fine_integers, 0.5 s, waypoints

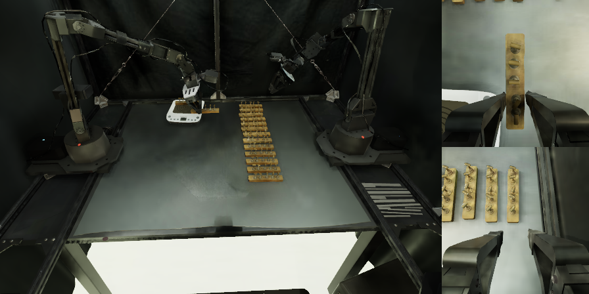R 363 -251 89, 2 64 -77, 100 -3 0, 27. L 170 79 100, 2 -34 -94, -100 3 -3, 22. Camera -696 24 588, 79 -3 -62, -4 -100 -1
36321,-25094,8905,-18538,-17923,-6671,2735,16954,7944,9974,20049,-20856,3834,2225

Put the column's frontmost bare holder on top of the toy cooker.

36311,-25090,8894,-18539,-17919,-6663,2684,28347,15731,9563,20347,-20810,3280,0
